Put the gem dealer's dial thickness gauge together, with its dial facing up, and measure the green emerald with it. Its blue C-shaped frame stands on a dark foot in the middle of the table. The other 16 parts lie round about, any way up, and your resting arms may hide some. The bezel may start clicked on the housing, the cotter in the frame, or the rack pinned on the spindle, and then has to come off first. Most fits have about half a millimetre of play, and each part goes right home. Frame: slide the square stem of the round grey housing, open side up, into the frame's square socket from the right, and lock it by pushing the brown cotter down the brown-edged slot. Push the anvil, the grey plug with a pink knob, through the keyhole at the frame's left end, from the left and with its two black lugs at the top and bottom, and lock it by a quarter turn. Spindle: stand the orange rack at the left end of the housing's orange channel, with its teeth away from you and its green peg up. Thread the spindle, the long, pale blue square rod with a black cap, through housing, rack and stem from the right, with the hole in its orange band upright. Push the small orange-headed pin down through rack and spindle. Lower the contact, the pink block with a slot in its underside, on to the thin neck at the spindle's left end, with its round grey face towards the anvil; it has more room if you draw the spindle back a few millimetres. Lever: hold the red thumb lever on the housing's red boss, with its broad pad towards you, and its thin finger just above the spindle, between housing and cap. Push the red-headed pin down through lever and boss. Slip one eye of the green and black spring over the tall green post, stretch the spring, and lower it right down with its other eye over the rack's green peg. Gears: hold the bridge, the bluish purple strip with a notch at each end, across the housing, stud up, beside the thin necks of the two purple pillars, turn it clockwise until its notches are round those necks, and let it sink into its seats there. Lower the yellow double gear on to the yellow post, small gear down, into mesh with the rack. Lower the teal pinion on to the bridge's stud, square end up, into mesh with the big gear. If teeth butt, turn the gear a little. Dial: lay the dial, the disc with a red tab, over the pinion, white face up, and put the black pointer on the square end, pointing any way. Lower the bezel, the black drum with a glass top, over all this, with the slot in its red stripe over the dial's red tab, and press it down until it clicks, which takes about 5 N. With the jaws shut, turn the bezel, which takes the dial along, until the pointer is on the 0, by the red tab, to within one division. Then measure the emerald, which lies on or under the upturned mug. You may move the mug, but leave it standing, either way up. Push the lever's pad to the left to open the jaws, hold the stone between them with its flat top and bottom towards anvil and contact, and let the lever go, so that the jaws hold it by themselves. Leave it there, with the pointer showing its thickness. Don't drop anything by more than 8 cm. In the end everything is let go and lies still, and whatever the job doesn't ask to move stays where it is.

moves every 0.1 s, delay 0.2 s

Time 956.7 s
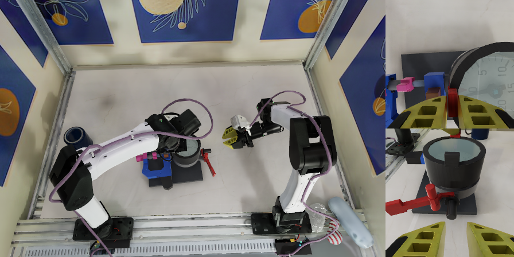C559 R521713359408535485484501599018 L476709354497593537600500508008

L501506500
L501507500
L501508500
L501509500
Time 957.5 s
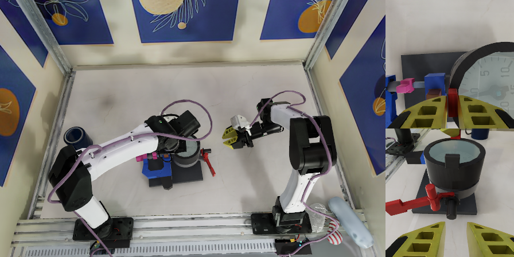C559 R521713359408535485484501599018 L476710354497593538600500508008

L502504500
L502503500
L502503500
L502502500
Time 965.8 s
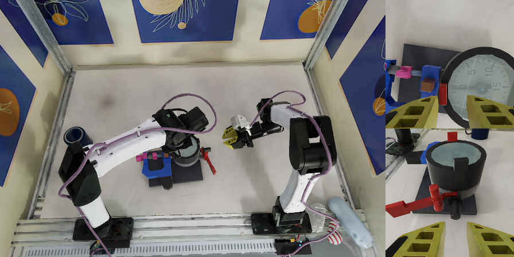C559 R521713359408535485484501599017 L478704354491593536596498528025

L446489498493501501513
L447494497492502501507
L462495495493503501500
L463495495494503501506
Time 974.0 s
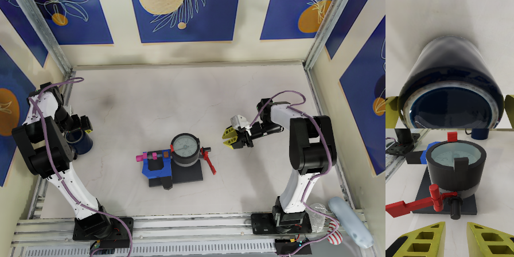C559 R521713359408535485484501599017 L380727374501600500592499540092

L501500497498500500460
L503493496498500499460
L503488494497500499460
L503478493496500499460
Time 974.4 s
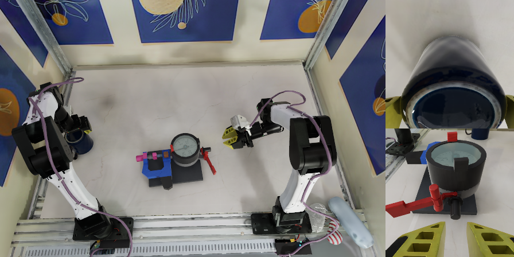C559 R521713359408535485484501599017 L380727374501600500592499540085

L503468493496500499490
L507461502499502500490
L511458510503504502490
L524466513503508502490
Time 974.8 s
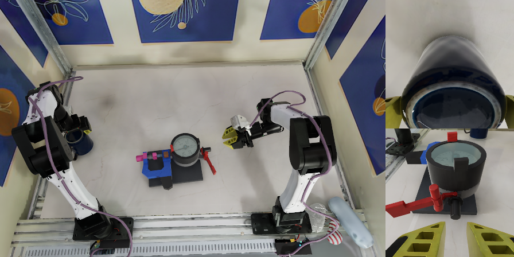C559 R521713359408535485484501599017 L381724372502600497592499540085

L538474514502512501490
L535479510501510501490
L535480511501510501490
L534479513502510501490
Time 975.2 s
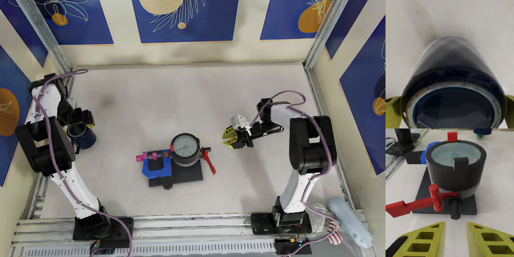C559 R521713359408535485484501599017 L385720376502600498594499534085

L526480511503508501490
L531484513502509501490
L535488513501510501490
L527487511502507501490
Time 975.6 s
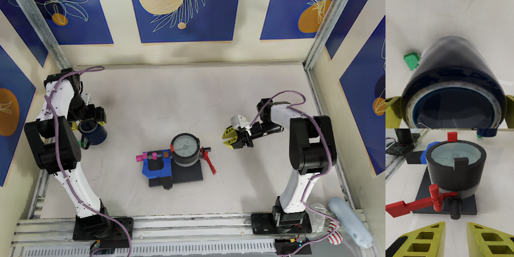C559 R521713359408535485484501599017 L397718380502600498598499521085

L530488512502508501490
L532489513502509501490
L537490517503511501490
L539491516502511501490
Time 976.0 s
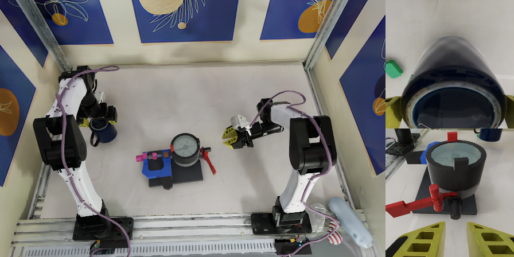C559 R521713359408535485484501599017 L407719383502600497599499511085

L530490513503508501490
L519493512504505501490
L512496511505503501490
L509497513505502501490
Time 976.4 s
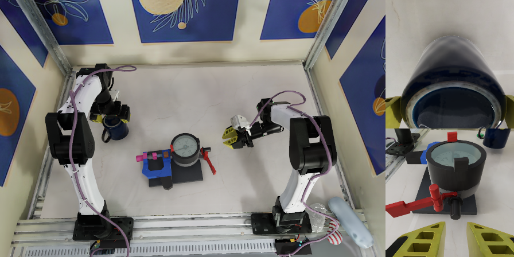C559 R521713359408535485484501599017 L418721386501600496600499499085

L508500511505502501490
L507502508504501501490
L505501506504501501490
L504502504
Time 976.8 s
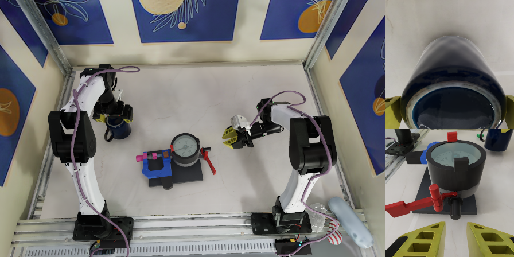C559 R521713359408535485484501599017 L420723388501600498600499497085

L504501503502500501490
L504501502
L504500502
L504498502
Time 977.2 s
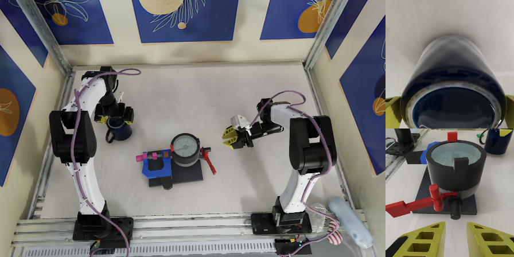C559 R521713359408535485484501599017 L420725388501600498600499497085

L504495503
L504494503
L504494503
L504494503
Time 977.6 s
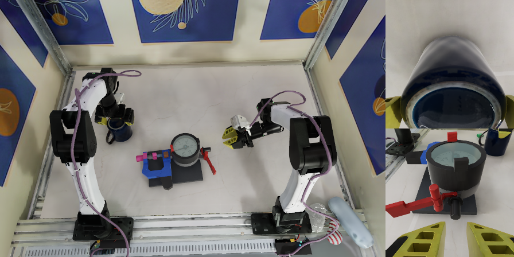C559 R521713359408535485484501599017 L420727387501600497600499497085

L503494503
L501494502
L499494501
L498494500
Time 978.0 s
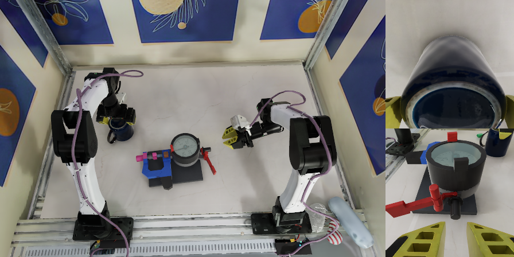C559 R521713359408535485484501599017 L421727388501600499600499496085

L499494500
L499494500
L499495500
L499495500
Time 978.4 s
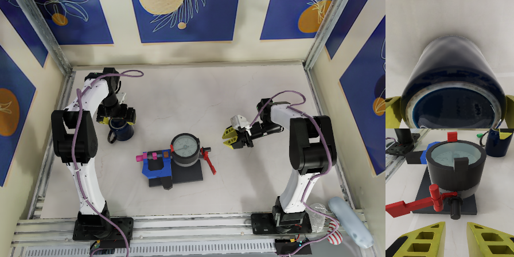C559 R521713359408535485484501599017 L421727388501600499600499496085

L499495500
L499495500
L499497500
hold
hold
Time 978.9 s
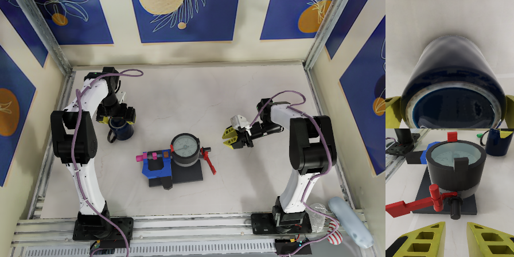C559 R521713359408535485484501599017 L421726388501600500600499496085

hold
L500501500
L500502500
L500504500
L500505500
L500506500
L500508499
L500508499
L500507499
L500506501
L500505502
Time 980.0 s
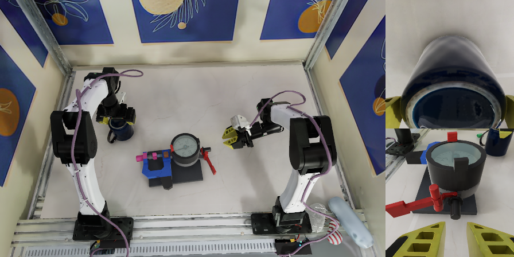C559 R521713359408535485484501599017 L421726388501600499600499496085

L500505502
L500505502
L500505501
L500504501
L500503501
L500502501
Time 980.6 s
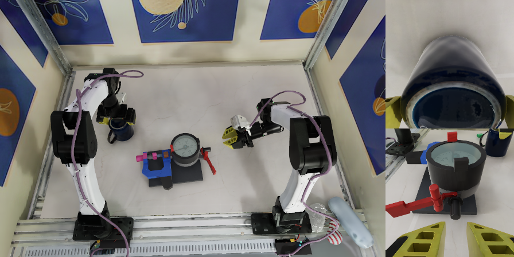C559 R521713359408535485484501599017 L421727388501600500600499496085

L500502501
L500502500
hold
L500502500
L500502499
L500502499
L500502499
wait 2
L500502500499500500505
hold
L500501500499500500514
hold
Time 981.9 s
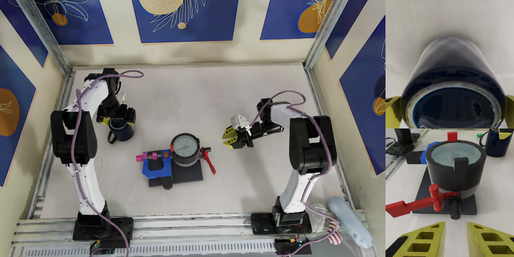C559 R521713359408535485484501599017 L421727388501600500600499496085

L500501499499500500506
L500501498
L500495495497500500500
L499490493496500500500
